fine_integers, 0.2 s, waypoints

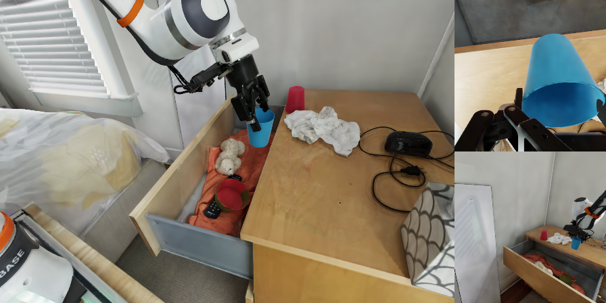R 532 -203 127, 5 -37 -93, 100 7 2, 74. Camera 59 -421 423, 65 47 -59, 53 -85 -9
53191,-20255,12699,19346,20585,-3515,7412

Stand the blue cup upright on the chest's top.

55910,-24791,12404,19023,20187,-4417,3426
